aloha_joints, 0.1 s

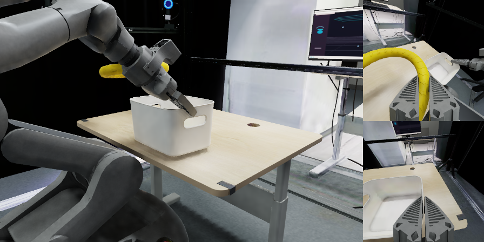R joints -108 -19 -4 -149 45 -51 -46, 406 -227 143, 74 -9 -67, -16 -99 -4, 5. L joints 78 69 -5 -127 -76 57 -15, 450 135 242, 37 -63 -68, -68 -69 26, 34. Camera -164 -785 353, 66 69 -28, 72 -69 0
[1.355, 1.203, -0.082, -2.223, -1.318, 0.992, -0.258, 0.28, -1.894, -0.330, -0.064, -2.597, 0.785, -0.888, -0.807, 0.04]

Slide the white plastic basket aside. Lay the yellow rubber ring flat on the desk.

[1.329, 1.194, 0.035, -2.255, -1.211, 0.950, -0.221, 0.00, -1.899, -0.299, -0.061, -2.597, 0.743, -0.904, -0.764, 0.00]
